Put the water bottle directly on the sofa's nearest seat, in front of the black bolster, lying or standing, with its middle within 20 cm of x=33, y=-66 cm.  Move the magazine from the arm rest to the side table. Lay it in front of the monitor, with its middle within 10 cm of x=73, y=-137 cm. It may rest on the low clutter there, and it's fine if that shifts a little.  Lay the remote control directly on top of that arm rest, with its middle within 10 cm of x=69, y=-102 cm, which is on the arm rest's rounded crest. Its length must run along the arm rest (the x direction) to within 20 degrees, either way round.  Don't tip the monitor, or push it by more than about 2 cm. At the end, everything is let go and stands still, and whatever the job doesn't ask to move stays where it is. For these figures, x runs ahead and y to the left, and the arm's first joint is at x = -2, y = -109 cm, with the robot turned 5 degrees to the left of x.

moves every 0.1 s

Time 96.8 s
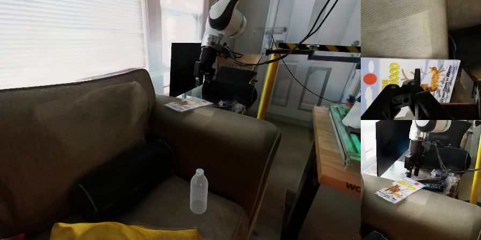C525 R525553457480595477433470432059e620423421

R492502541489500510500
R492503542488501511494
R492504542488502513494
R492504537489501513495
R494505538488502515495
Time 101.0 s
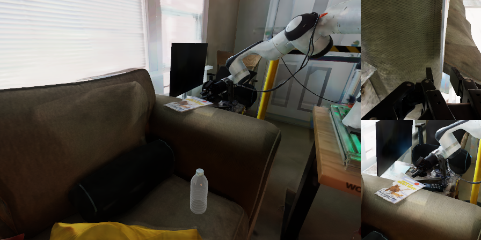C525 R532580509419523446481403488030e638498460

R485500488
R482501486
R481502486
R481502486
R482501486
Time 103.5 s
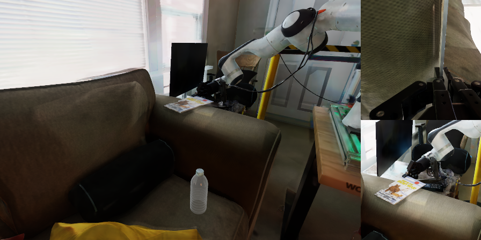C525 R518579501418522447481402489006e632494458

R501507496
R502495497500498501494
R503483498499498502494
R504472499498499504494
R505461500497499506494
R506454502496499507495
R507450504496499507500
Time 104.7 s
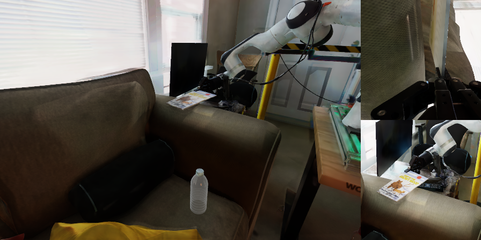C525 R521570500419518445484402491003e636486460

R495474506498501506498
R496477507498501505498
R499484506499501503498
R500492504
R500498502
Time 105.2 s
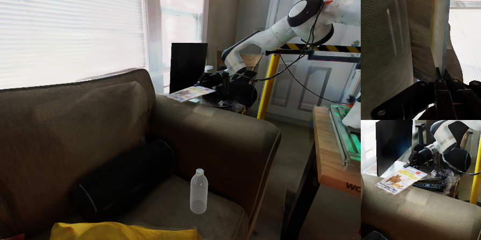C525 R520563501418513445489401493003e637485461

hold
R499502499
R499502499
R499502500
R499502500
R499502501
R499502501
R499502501
R499502501
R505502509500508500498
R510503517500516500498
R517503522500522500498
R524500522500523500498
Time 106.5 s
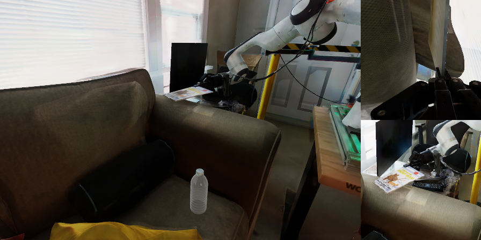C525 R521565507410511459489401497003e641483462

R528497520501524499498
R530496519501524498498
R532496518501524498498
R534496518501523498498
R537496519502523498498
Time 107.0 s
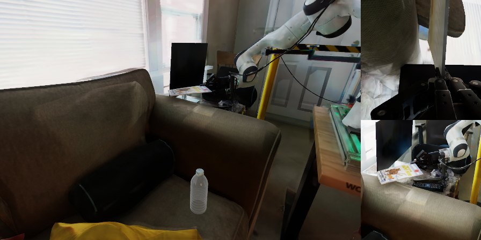C525 R532566518401511491489401501003e654475463

R540495521502523498498
R541495522501523498498
R541495524501522497498
R530494517501516497498
R529496518501515497498
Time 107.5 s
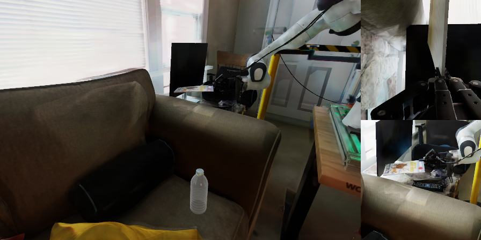C525 R545568527403513519488401505003e666472463

R529497522501516496498
R523496520501513496498
R525498524500514496498
R527500528499515495498
R523500526499513495498
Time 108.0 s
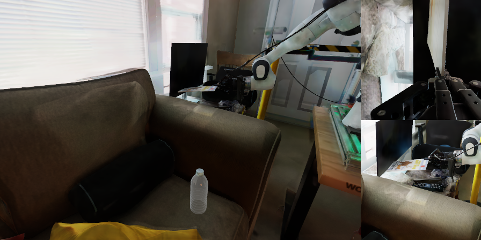C525 R556571536410518540485402511003e672472462

R525502528499514495498
R527503532499516494498
R524503532499514495498e496493500
R525504535499515494498e492493500
R527506538498516493498
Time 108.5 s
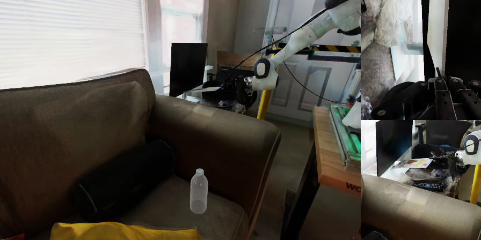C525 R567574546421525557483403519003e673472462

R523505535499514493498
R520509536498513492498
R518514537497513492498
R510521535496511491498
R503523531496508491498
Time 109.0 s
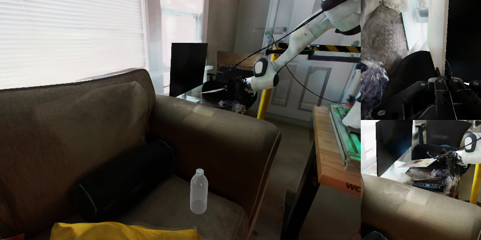C525 R576581556436535568479406528003e670473462

R496520525497505493498
R492520521498503495498
R492520518498502496498
R494520516498502496498e475517503
R495519515498501496498e477516502
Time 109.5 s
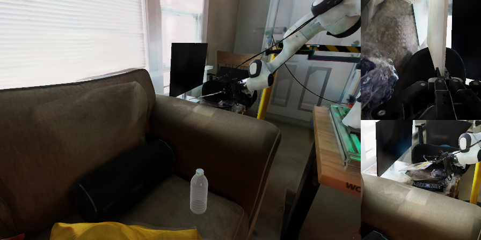C525 R575587560440541569475409532003e662476463

R495516514499501497498
R494512513
R494510512498501499498
R495511511498501499498
R495511511498502498498
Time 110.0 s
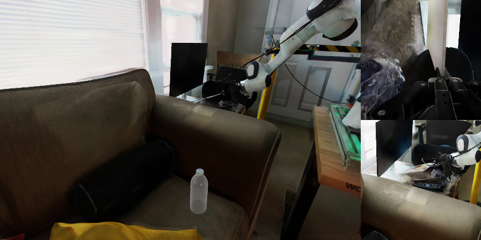C525 R574591561442543569473410533003e659479464

R496509510
R495506509
R496505507499500499538
R497504506499500499538
R498504506499500499535
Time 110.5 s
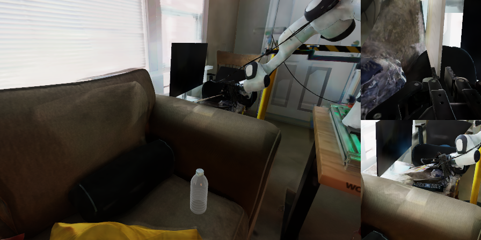C525 R574592562443544569472410535020e657480464

R497504506500500500525
R497504505500500500516
R497503503500500500506
R498503501
hold
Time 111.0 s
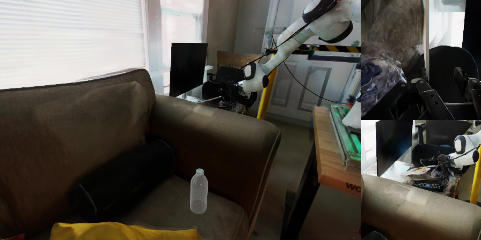C525 R573593564443544569472410535041e655482464

hold
hold
hold
hold
hold
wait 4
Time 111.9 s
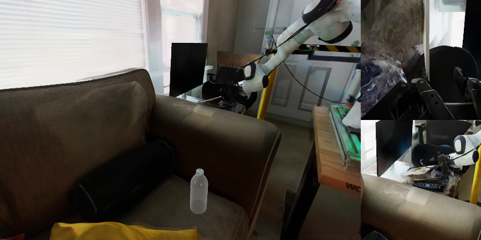C525 R573593564443544569472410535040e656482464

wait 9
R508498490
R515497481
R521495474
R525492470
R514487463502495499500
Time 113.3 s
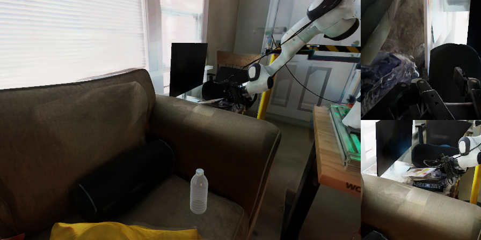C525 R578595557443546568473411537040e660478464

R501483457502490499500
R484479455502486499500e507467495
R472477456502483500500e499469495
R466477457502482500500
R473481470501487500500
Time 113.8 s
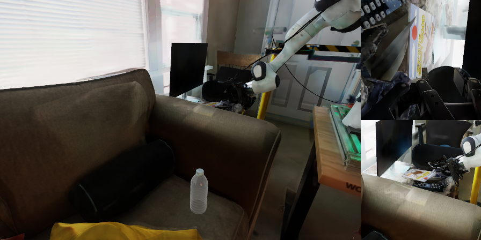C525 R574591542432546557465411531040e664470462

R473482471501488500500
R472484469501486500500
R468484464500484499500
R476486473500488499500
R475485473500487499500
